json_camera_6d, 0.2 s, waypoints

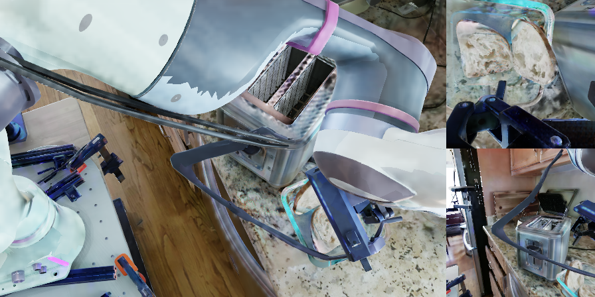R 200 54 751, -15 12 98, -42 -91 5, 88. Camera 846, 0 -42 -91
{"arm": {"position": [0.200, 0.054, 0.751], "rotation": [-0.897, 0.403, -0.181, -0.417, -0.908, 0.046], "gripper": 0.088}}

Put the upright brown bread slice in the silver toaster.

{"arm": {"position": [0.196, 0.071, 0.805], "rotation": [-0.892, 0.407, -0.196, -0.422, -0.906, 0.042], "gripper": 0.088}}
